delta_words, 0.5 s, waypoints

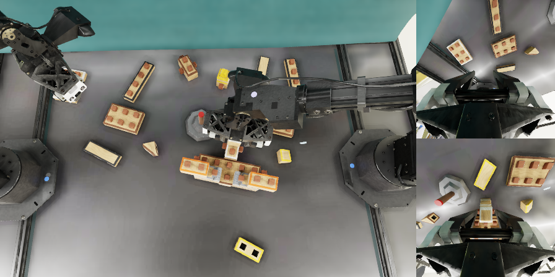R 76 643 198, 2 100 0, 98 -2 -21, 50. L -314 558 292, 0 100 2, 78 1 -63, 50. Camera 704, 1 96 29, 100 -1 0

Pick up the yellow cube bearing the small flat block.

R up 30 away 4 tipaway 1 open 1 L right 0
